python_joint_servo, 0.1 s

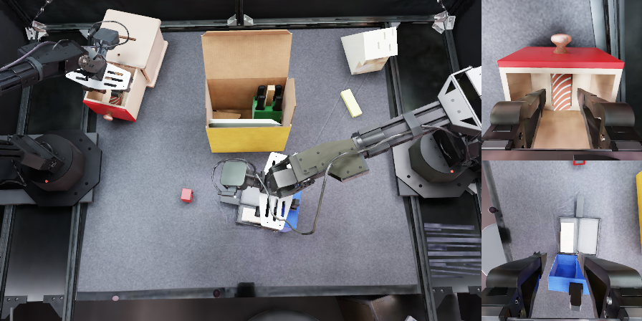R joints 18 7 4 -2 61 28, -132 -32 161, -8 26 -96, 98 -17 -13, 39. L joints 52 -19 52 3 51 -25, 190 345 69, 11 -3 -99, 24 97 -1, 39. Camera -285 9 1010, 29 0 -96, -2 -100 -1
right.servo_j([0.306, 0.124, 0.067, -0.031, 1.057, 0.495])
right.gripper.move(0.039)
left.servo_j([0.904, -0.336, 0.909, 0.060, 0.889, -0.445])
left.gripper.move(0.039)

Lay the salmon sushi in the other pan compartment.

right.servo_j([0.253, -0.014, 0.175, -0.029, 1.041, 0.486])
left.gripper.move(0.040)
